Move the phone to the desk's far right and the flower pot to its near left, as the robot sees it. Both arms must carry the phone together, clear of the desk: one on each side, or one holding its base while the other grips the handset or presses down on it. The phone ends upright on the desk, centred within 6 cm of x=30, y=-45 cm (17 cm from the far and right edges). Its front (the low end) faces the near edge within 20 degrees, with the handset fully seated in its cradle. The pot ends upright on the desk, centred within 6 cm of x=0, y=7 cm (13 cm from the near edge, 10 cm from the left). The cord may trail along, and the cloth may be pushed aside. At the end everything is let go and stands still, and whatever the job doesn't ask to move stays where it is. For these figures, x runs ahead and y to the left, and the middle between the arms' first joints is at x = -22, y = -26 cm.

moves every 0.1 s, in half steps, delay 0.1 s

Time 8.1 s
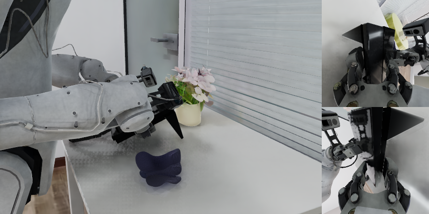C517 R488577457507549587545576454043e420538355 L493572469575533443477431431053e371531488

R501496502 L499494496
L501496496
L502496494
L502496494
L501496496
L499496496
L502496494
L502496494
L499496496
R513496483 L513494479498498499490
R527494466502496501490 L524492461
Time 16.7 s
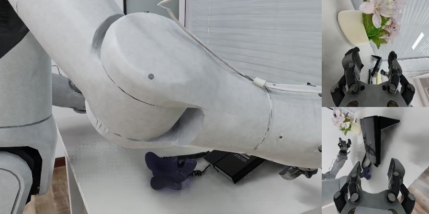C517 R562571400491548587553577463073e495517326 L503568505598504518508402481066e373534465

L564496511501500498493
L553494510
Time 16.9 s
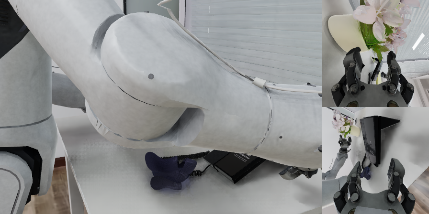C517 R562571400491548587553577463073e495517326 L509568507598504518508402481061e378536466

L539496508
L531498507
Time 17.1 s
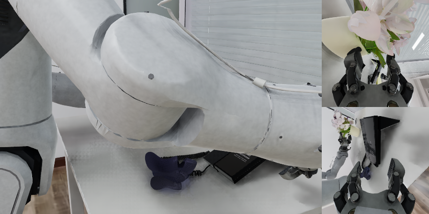C517 R562571400491548587553577463073e495517326 L513567507598503517507402480060e382537467

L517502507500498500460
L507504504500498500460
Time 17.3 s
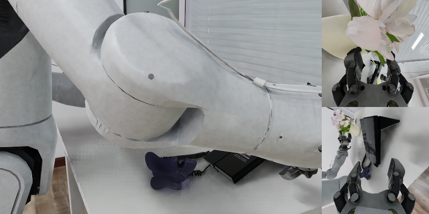C517 R562571400491548587553577463073e495517326 L516566507599502517505402480049e384538468

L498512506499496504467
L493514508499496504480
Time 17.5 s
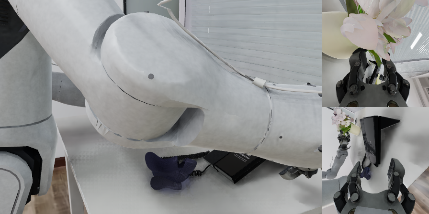C517 R562571400491548587553577463073e495517326 L516566506599501517505402480036e384538468

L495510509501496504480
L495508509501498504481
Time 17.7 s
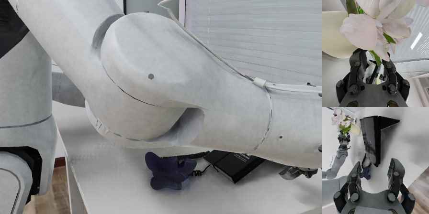C517 R562571400491548587553577463073e495517326 L516566506599502517505402480035e384538468

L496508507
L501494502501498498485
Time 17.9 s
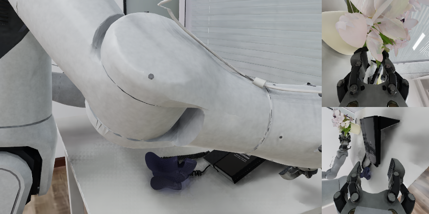C517 R562571400491548587553577463073e495517326 L515568507598504517508402480031e383538467

L501494502501498498486
L501494502499500498486
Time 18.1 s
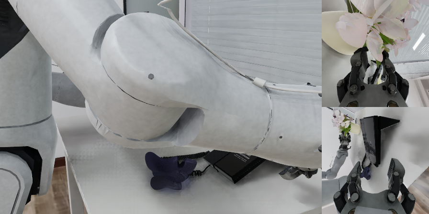C517 R562571400491548587553577463073e495517326 L515568507598504518508402480031e383538467

L502494501
L501496502
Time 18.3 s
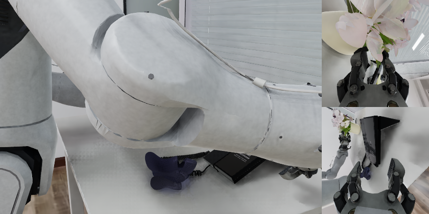C517 R562571400491548587553577463073e495517326 L515568507598504518507402481031e383538467

L501496502
L501496502
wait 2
L498486499
L496476499
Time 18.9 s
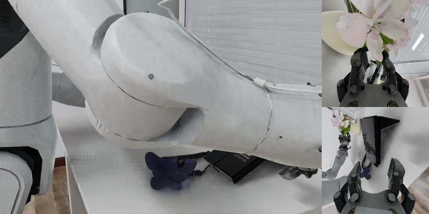C517 R562571400491548587553577463073e495517326 L515566508598503518507402481031e383538467

L482474497
L472476496
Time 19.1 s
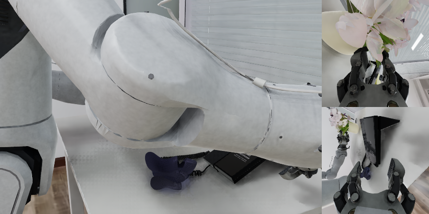C517 R562571400491548587553577463073e495517326 L514563507598503518506402481031e381537467

L480488496
L492498498
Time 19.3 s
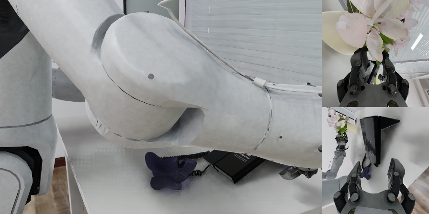C517 R562571400491548587553577463073e495517326 L512561507598503518506402480031e379537466

L496504499
L497504497
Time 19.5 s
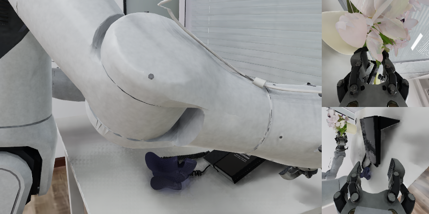C517 R562571400491548587553577463073e495517326 L512561507598503518506402480031e379536466

L498504499
hold
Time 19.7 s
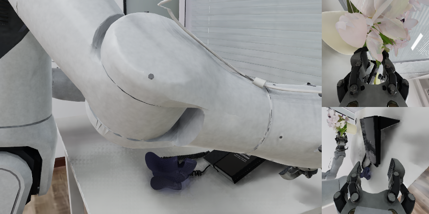C517 R562571400491548587553577463073e495517326 L511561507598503518507402481031e379536466

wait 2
L475500499
L451500498500502500490
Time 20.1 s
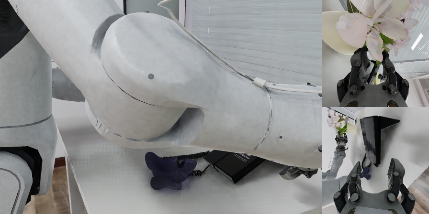C517 R562571400491548587553577463073e495517326 L511561507598503518507402481031e378536466

L423502498502506501490
L409500497502506501490
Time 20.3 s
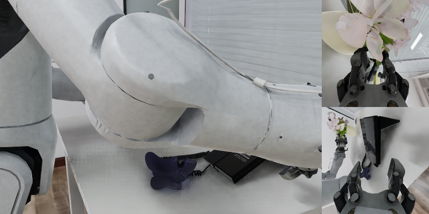C517 R562571400491548587553577463073e495517326 L503561506599503515506402480031e371534466

L392502498501506502490
L382502496499508502490
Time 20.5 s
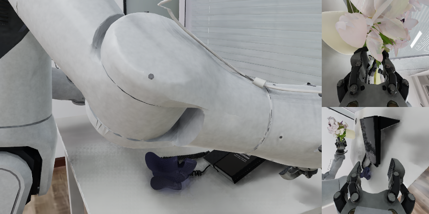C517 R562571400491548587553577463073e495517326 L493561506599502513505402480031e363529465

L375502498499508502490
L375504498501508502490
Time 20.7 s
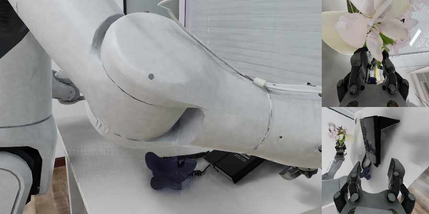C517 R562571400491548587553577463073e495517326 L480560506599502510504402480031e355524465

L376506496501508502490
L376506496501508504490
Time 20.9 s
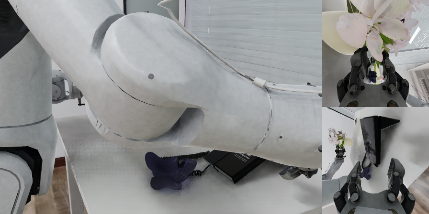C517 R562571400491548587553577463073e495517326 L468560505600502507503402480031e348517465

L378506496501508504490
L380506497501506502490
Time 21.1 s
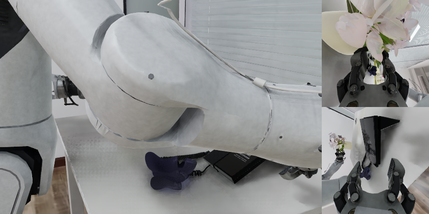C517 R562571400491548587553577463073e495517326 L456560505600502504503402479031e342510466

L398514498499506504490e470454495
L415518499499506504490
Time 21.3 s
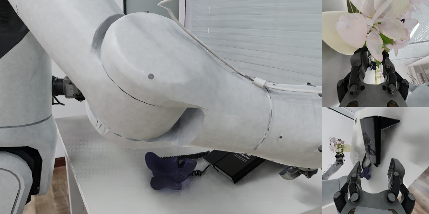C517 R562571400491548587553577463073e495517326 L445561504600503501503402480031e339505466

L437516502
L449522501
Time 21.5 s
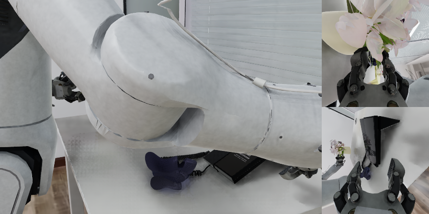C517 R562571400491548587553577463073e495517326 L439562504600503500503402479031e337503466

L466522500
L475524499499502502490e508512488
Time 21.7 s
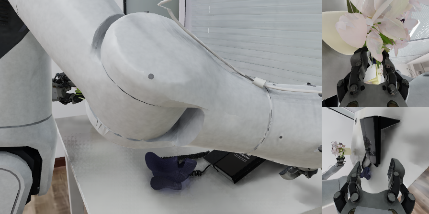C517 R562571400491548587553577463073e495517326 L435564505600503500503402479031e337502466

L488520498e512520481
L494516505
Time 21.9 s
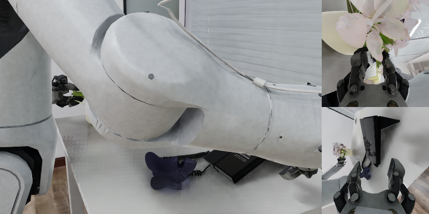C517 R562571400491548587553577463073e495517326 L434566504600504498504402480031e337503466

L498508506
hold
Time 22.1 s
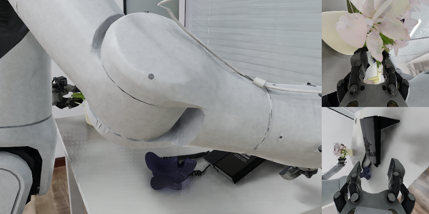C517 R562571400491548587553577463073e495517326 L433567504600504499504402479031e338505465

hold
hold
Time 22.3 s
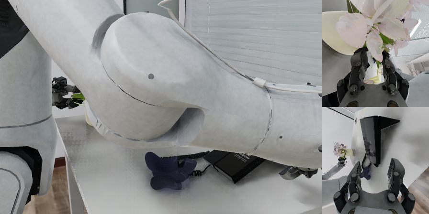C517 R562571400491548587553577463073e495517326 L433567504600504499504402479031e338505465

L500500500500500500522
L498500499500500500522
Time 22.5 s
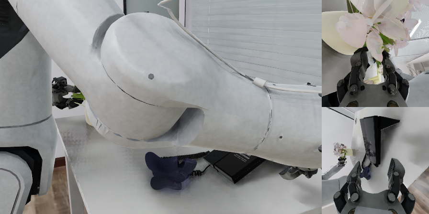C517 R562571400491548587553577463073e495517326 L433567504600504499503402479035e338505465

L487500500500500500523
L477500499500500500509e502502480
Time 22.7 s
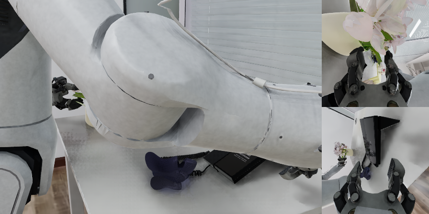C517 R562571400491548587553577463073e495517326 L433567505600503499503402479051e338505464

L461502499499500502508e501496475
L453500504499498502505
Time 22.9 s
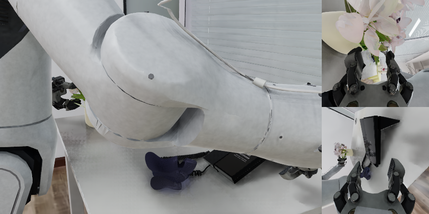C517 R562571400491548587553577463073e495517326 L430566504600502499502402479059e338504463

L447498503499498502508
L444498500499500502506e505498462
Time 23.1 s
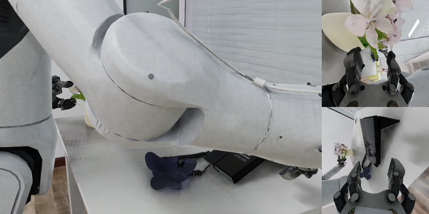C517 R562571400491548587553577463073e495517326 L426566504600502499502402479062e338504461

L451496502499498502506
L460494507
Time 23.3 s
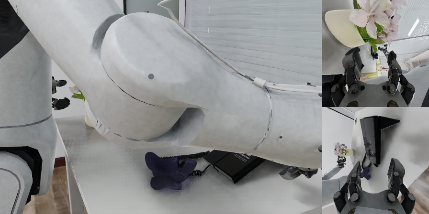C517 R562571400491548587553577463073e495517326 L420565504600502499502402480068e338503458

L477496501
L489502501
